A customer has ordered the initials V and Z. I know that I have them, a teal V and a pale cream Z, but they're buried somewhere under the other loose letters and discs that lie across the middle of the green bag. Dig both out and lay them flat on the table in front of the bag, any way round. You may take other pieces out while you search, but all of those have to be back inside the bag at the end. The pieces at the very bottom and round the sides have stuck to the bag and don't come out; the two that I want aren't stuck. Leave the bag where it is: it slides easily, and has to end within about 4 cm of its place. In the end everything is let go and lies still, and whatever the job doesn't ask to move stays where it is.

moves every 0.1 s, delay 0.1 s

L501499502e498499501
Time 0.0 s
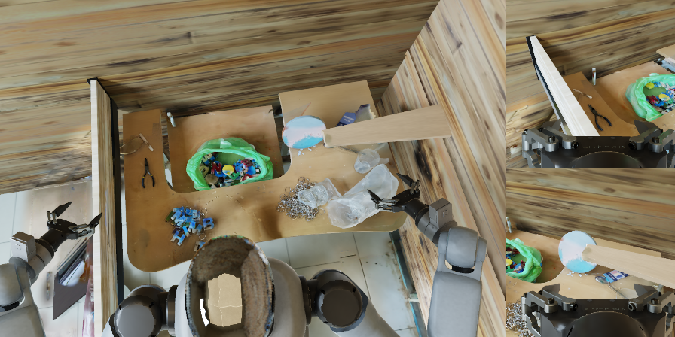C569 R595750335464556575589496545103e602726192 L372754318525558578595501468103e386725177

L502498509501501500500e492497505
L505496519501502500500e483493511
L509496528501503500500e475490517
L513495536502504500500e470487523
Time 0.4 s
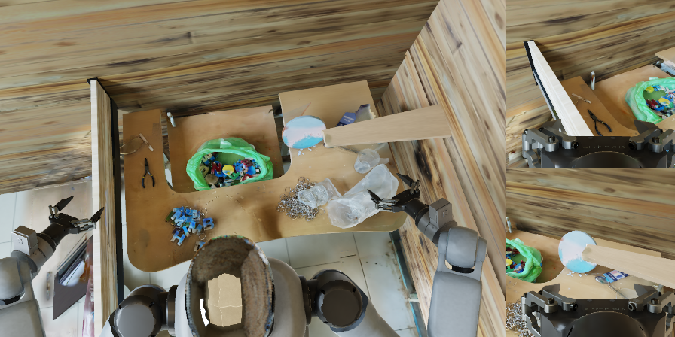C569 R595750335464556575589496545103e602726192 L374752324527557578594501466103e381723180

L517496542502505499500e465484530
L522497548501505499500e461482538
L528500552500505498500e460480546
L536503555499506497500e461479553
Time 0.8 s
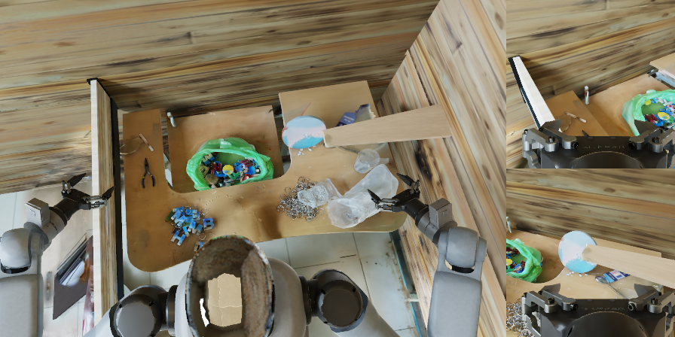C569 R595750335464556575589496545103e602726192 L382750342533554577592501460103e368716194

L541509555498505497500e464479560
L547514554497504498500e468479566
L553522551495504498500e474479573
L559528546493503498500e480481578
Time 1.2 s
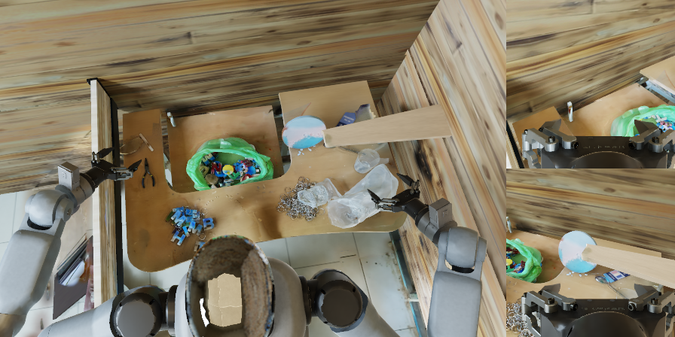C569 R595750335464556575589496545103e602726192 L401754364540555573589496455103e355708220

L561535540491502499500e488483581
L565541532490502500500e496487583
L565547524489502501500e505488584
L564549515488501503500e513490582
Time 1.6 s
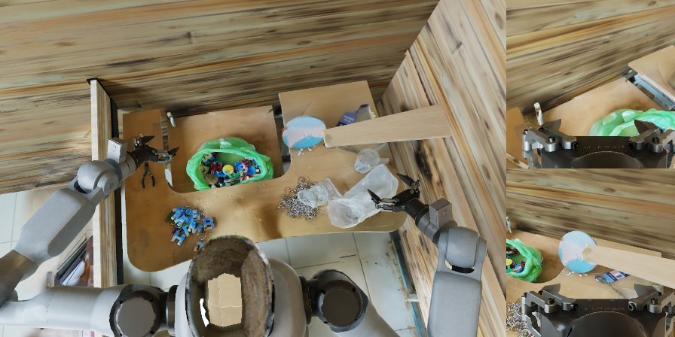C569 R595750335464556575589496545103e602726192 L428769379543564564588488453103e352701254

L561552506487501506500e521494579
L559554497488501507500e527497575
L554553490488501508500e532500568
L548551482488501509500e536502561
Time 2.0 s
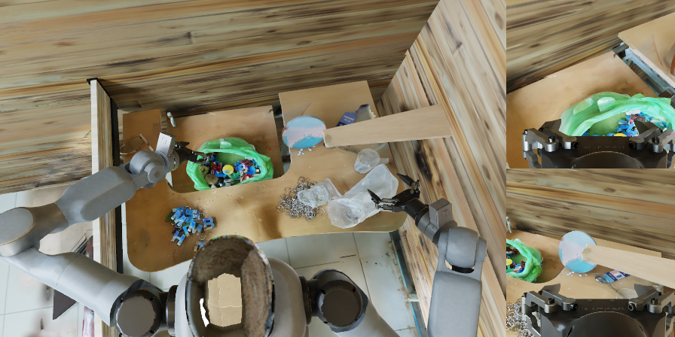C569 R595750335464556575589496545103e602726192 L454790380537577552588488455103e361699285

L542546480490502510500e537503554
L535541477491502510500e537504546
L528535477493501509500e535504538
L522529479494501508500e531504530
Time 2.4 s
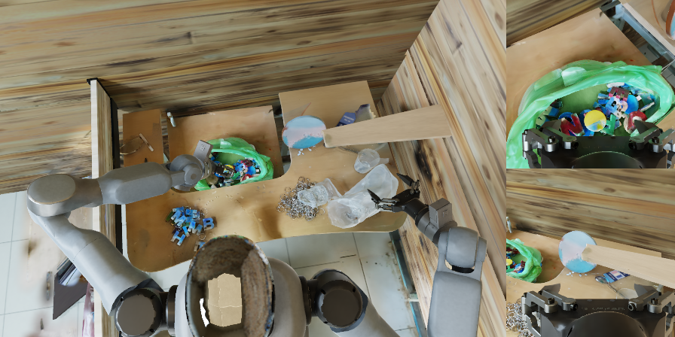C569 R595750335464556575589496545103e602726192 L470807370526588539589494454103e376700306

L516523482495502508500e526504523
L511515488497501506500e520503516
L506509492498500503500e511502509
L501504498e504501503
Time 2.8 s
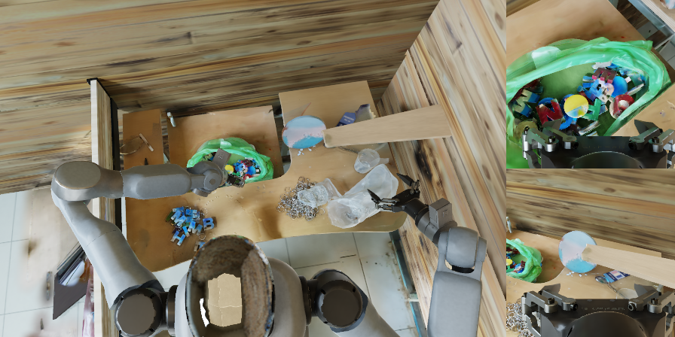C569 R595750335464556575589496545103e602726192 L476815363519592533588499453103e386701315

L499502501
hold
hold
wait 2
L495507510501499500460
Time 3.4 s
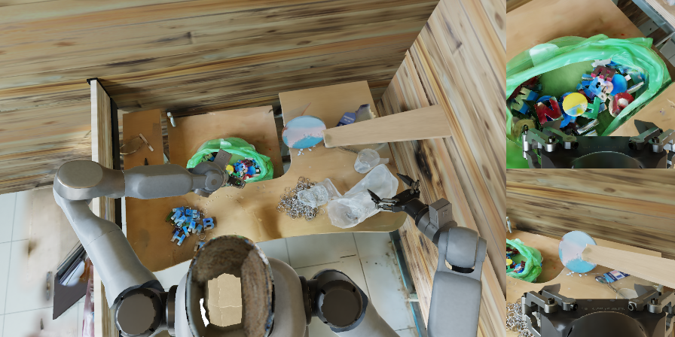C569 R595750335464556575589496545103e602726192 L476816363518593533588500453103e387702315

L491514519502498500460
L489517522502497500460
L491516518501497500477
L494510512501498500489
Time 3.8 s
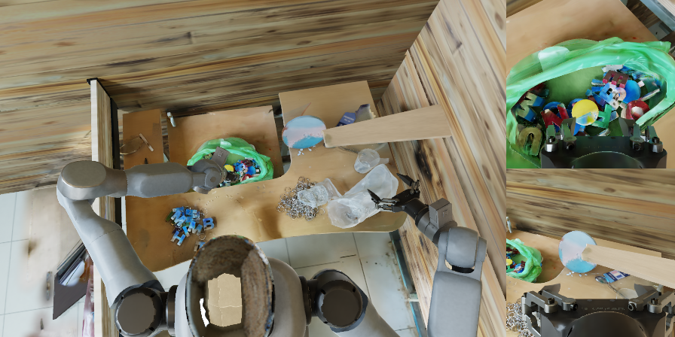C569 R595750335464556575589496545103e602726192 L474821369517592535589500455060e388704316

L495509509501498500500
L496509508e506499504
L496509506500498500500e506498504
L496506506
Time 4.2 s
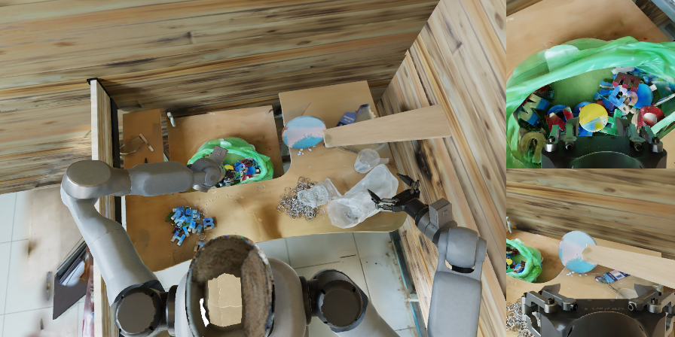C569 R595750335464556575589496545103e602726192 L472825373517592537591500457053e389706317

L498505505501499500500
L498504502501499500480
L500502500500499500480
L500500500500500500486
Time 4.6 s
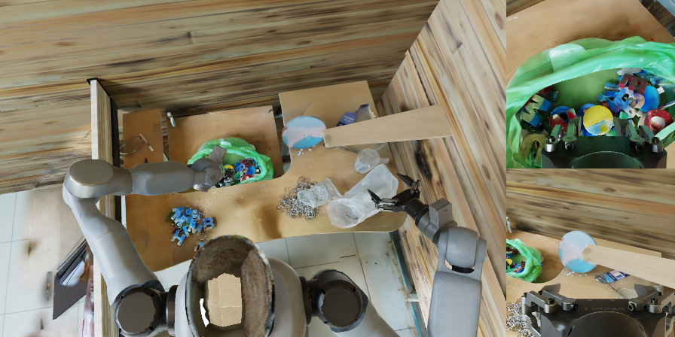C569 R595750335464556575589496545103e602726192 L471827374516591538591501459045e390706317

L500500500500500500491
L500500500500500500491
L500500499500500500491
L500494501
L500488502
L500489503
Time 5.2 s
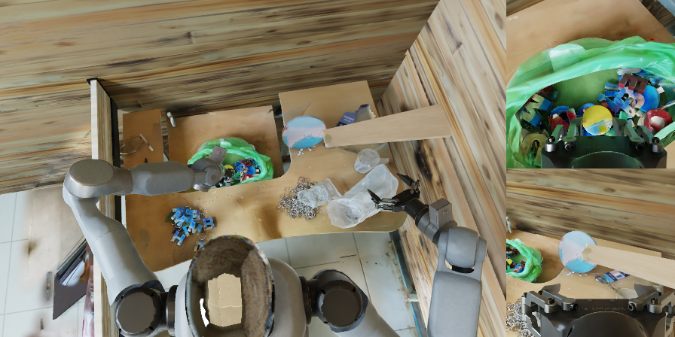C569 R595750335464556575589496545103e602726192 L471826374516591538591501459043e390706317

L500494501
hold
hold
hold
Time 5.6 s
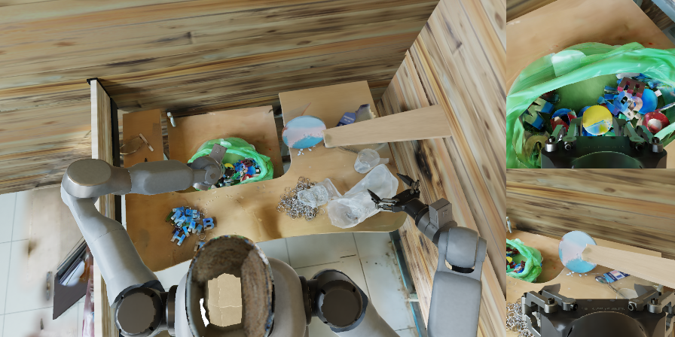C569 R595750335464556575589496545103e602726192 L471824375516591538591501459043e390705317

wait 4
L500500512503493499490
L500501523507487499490
L502507527508485498490
L502511526508484498490
L499518523506487499490e521514511
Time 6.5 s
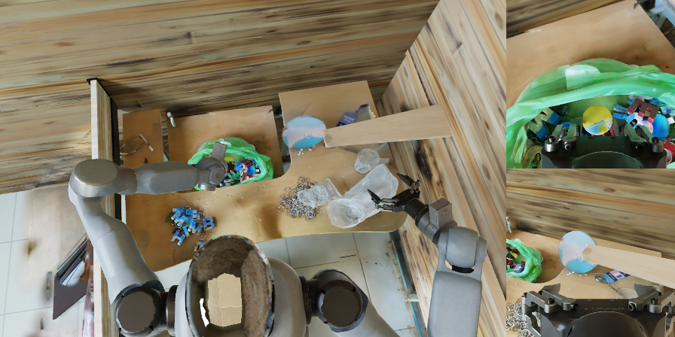C569 R595750335464556575589496545103e602726192 L471825383510587549597502476043e393709319

L501522518504491499490e523511512
L498522513502495500490
L499520506
L499511503500500500514
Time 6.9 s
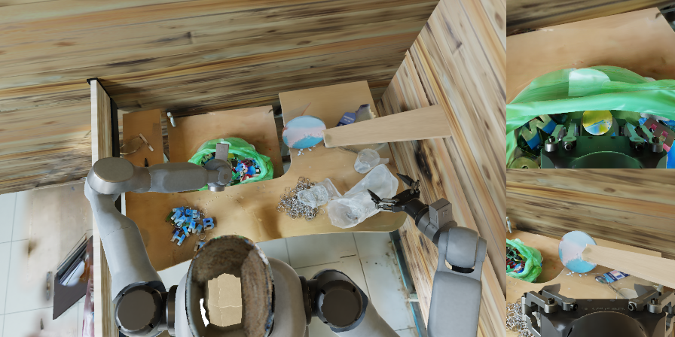C569 R595750335464556575589496545103e602726192 L471832389505584553599502487043e400714322

L500504501500500500510e506497503
L501501501501500500507e505496503
L501500502
hold
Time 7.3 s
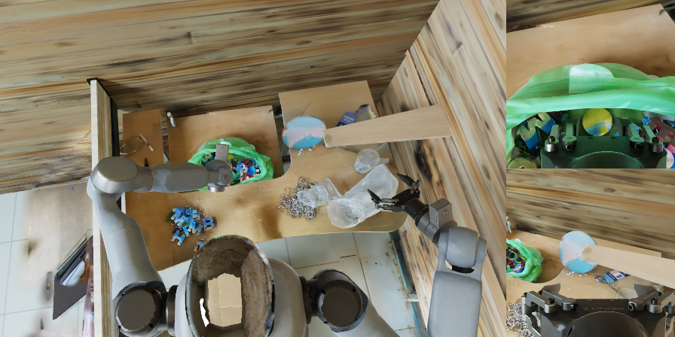C569 R595750335464556575589496545103e602726192 L471834390505584554599502488052e401714323

hold
L503491494498499501500
L503481488496498502500
L508470478493498503500
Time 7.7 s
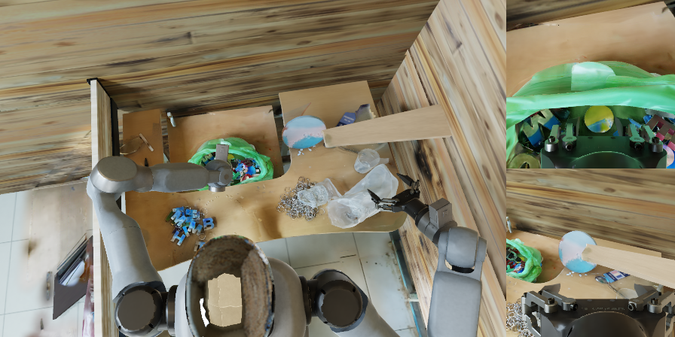C569 R595750335464556575589496545103e602726192 L471831388503586551599503490052e402712323

L508469469490497505500
L508478475493498504500e508481505
L508489485497499502500e507489504
L501496489498499502500
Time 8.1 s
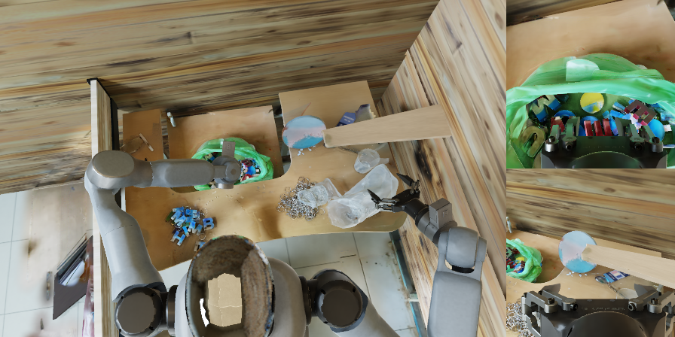C569 R595750335464556575589496545103e602726192 L473823379496590543599507493052e403706324

L502497491498499501500
L503496494
L502497495498500501500
L501497495
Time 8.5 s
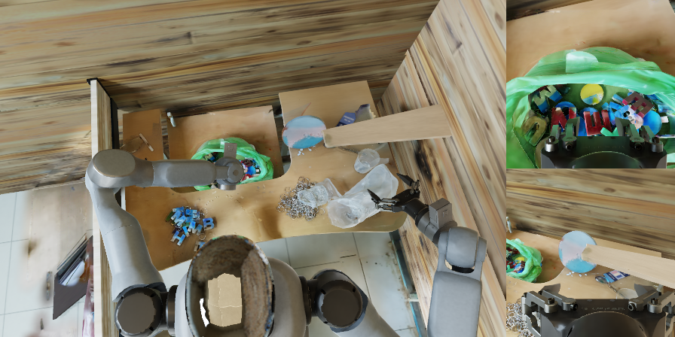C569 R595750335464556575589496545103e602726192 L473822375494591540599509494052e404705325

L502496496
L501497495499499500500e497505499
L501498496e497506499
L499500497
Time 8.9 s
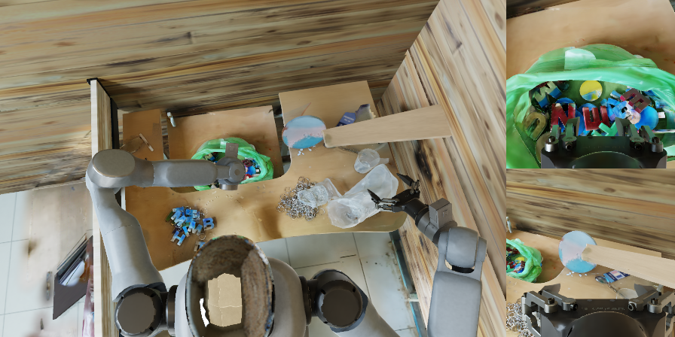C569 R595750335464556575589496545103e602726192 L474821373494592539599509494052e404705325

L499501498
hold
hold
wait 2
L495504503497495505462
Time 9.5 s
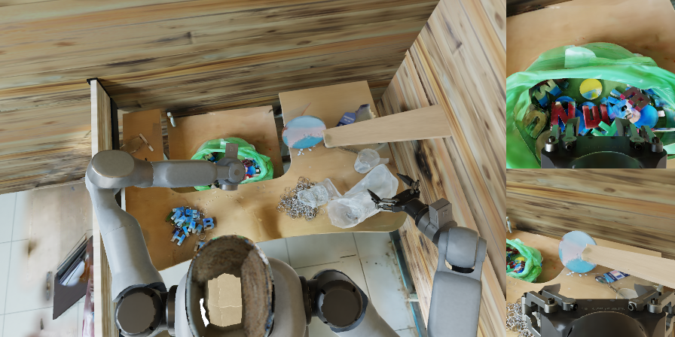C569 R595750335464556575589496545103e602726192 L474821373494592538599509494052e404706325

L491507505494492509462
L496506508496494507472
L494505508497495506491e513514504
L495506505496495506500e512516503
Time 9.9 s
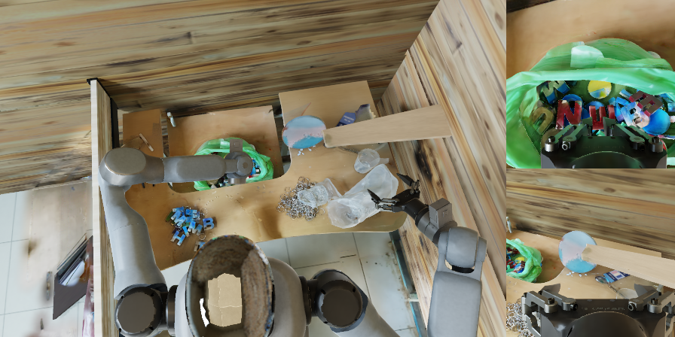C569 R595750335464556575589496545103e602726192 L471823374481593532598519501015e411707327

L498506504497495504500
L498505505498496503500
L498503503498498503500
L499503503498498503500
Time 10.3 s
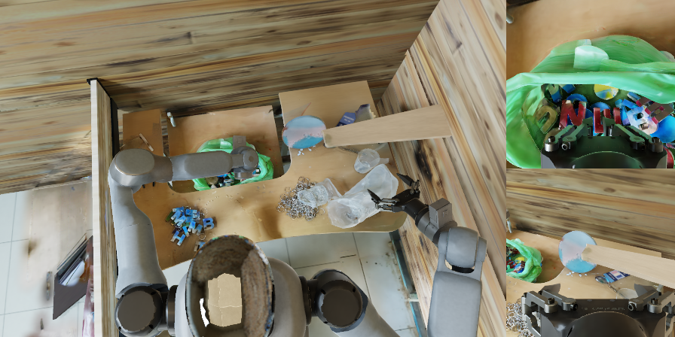C569 R595750335464556575589496545103e602726192 L470825375473593527596526506015e416712328

L499504503498497502500
L499504503498497502500
L499503503499498502500
L500501502
